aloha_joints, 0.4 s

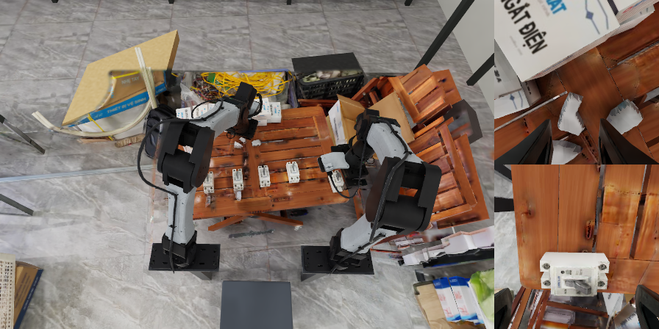R joints -11 93 62 -64 -8 -113, 255 -255 72, -5 15 -99, 98 21 -1, 97. L joints -22 117 85 -37 -1 -2, 432 59 47, 33 -11 -94, -34 -94 0, 37. Camera -136 36 883, 46 1 -89, 2 -100 0
[-0.385, 2.047, 1.480, -0.646, -0.020, -0.037, 0.38, -0.189, 1.615, 1.082, -1.112, -0.138, -1.978, 0.99]

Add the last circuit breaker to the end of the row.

[-0.377, 2.063, 1.456, -0.598, -0.011, -0.029, 0.38, -0.191, 1.623, 1.028, -1.046, -0.140, -1.958, 1.00]
